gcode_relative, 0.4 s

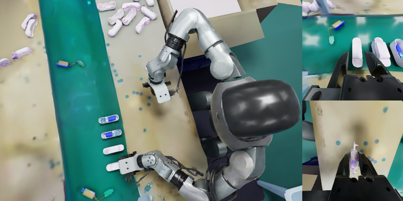R 207 -157 62, -2 27 -96, 99 16 2, 17. L 401 113 35, 82 6 -56, 7 -100 -1, 39. Camera 266 48 864, -3 -21 -98, -99 16 0

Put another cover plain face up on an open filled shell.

T1 G91 G1 X38.8 Y21.1 Z9.7 A7.4 B1.2 C-14.0 S0.0
T2 G91 G1 X-3.1 Y-20.1 Z35.1 A-2.1 B-5.9 C2.1 S49.8
